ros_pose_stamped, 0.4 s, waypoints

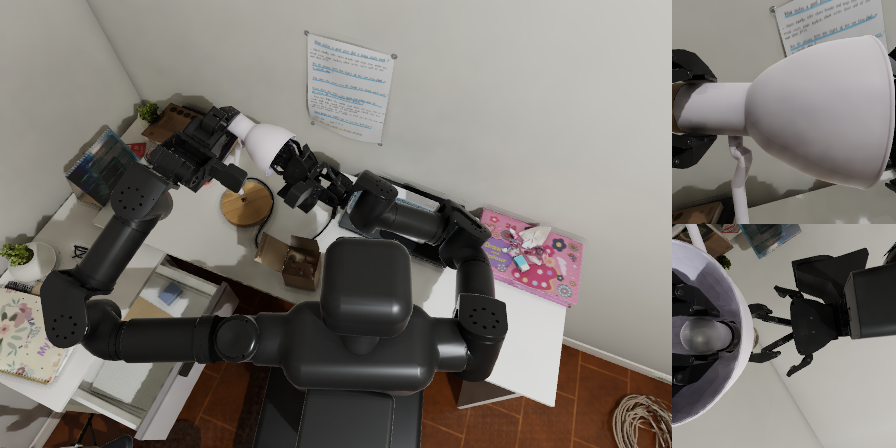R 454 232 308, 47 84 26, 32 -43 84, 33. L 498 313 336, 88 -34 -32, -17 40 -90, 50. Camera -164 47 1064, 47 1 -88, 3 -100 1
right_pose: {position: {x: 0.4536, y: 0.2318, z: 0.3083}, orientation: {x: -0.297, y: -0.532, z: -0.793, w: 0.000}}
right_gripper: {position: 0.0332}
left_pose: {position: {x: 0.4977, y: 0.3129, z: 0.3364}, orientation: {x: -0.346, y: 0.734, z: -0.423, w: 0.403}}
left_gripper: {position: 0.0495}

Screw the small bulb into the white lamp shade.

right_pose: {position: {x: 0.4467, y: 0.2208, z: 0.3054}, orientation: {x: -0.296, y: -0.532, z: -0.793, w: 0.001}}
right_gripper: {position: 0.0202}
left_pose: {position: {x: 0.4956, y: 0.3049, z: 0.3372}, orientation: {x: -0.341, y: 0.737, z: -0.425, w: 0.400}}
left_gripper: {position: 0.0305}
